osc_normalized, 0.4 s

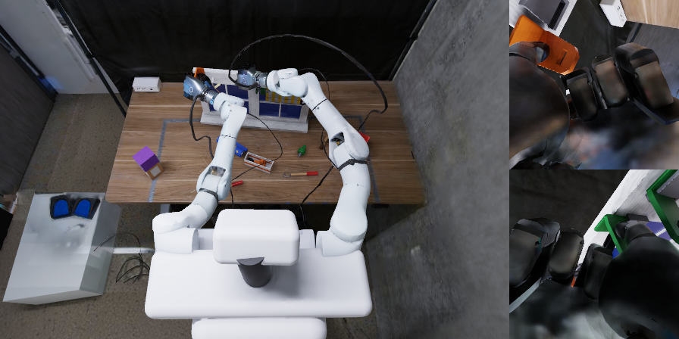R 757 58 331, 77 0 -63, -13 -98 -15, 4, tips -16 -154 238, -18 -167 239, -5 -142 145, 20 -138 143, 37 -147 131. L 781 279 341, 89 8 -45, -10 99 -3, 4, tips -37 159 225, -38 173 223, -20 155 132, 0 156 130, 15 166 116. Camera -180 -10 1308, 46 2 -89, 2 -100 -2

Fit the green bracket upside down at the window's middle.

[0.000, 0.000, 0.000, 0.000, 0.000, 0.000, 1.00, 0.000, 0.000, 0.000, 0.000, 0.000, 0.000, 0.000, 0.000, 0.000, 0.000, 0.000, 0.000, 0.000, 0.000, 0.000, 0.002, 0.008, -0.011, 0.012, 0.020, 0.016, 1.00, 0.000, 0.000, 0.000, 0.000, 0.000, 0.000, 0.000, 0.000, 0.000, 0.000, 0.000, 0.000, 0.000, 0.000, 0.000]
